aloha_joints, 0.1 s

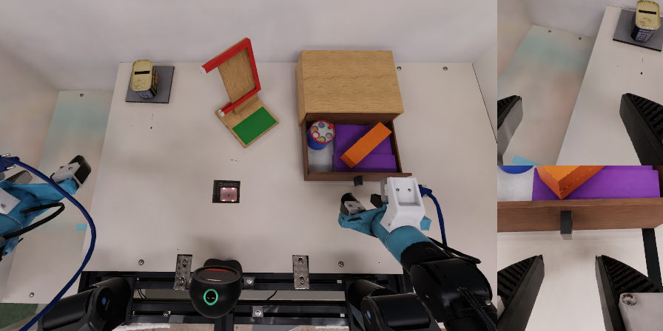R joints 4 48 -16 -8 28 12, 212 -285 61, 56 -1 -83, -1 -100 1, 48. L joints 16 46 -29 0 27 1, 255 366 157, 73 22 -65, 29 -96 0, 93. Camera 142 -26 585, 28 1 -96, 0 -100 -1
[0.273, 0.809, -0.503, 0.001, 0.477, 0.012, 0.99, 0.064, 0.846, -0.288, -0.133, 0.497, 0.205, 0.51]

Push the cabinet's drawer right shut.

[0.273, 0.809, -0.503, 0.001, 0.477, 0.012, 0.99, 0.076, 0.937, -0.266, -0.183, 0.369, 0.261, 0.51]
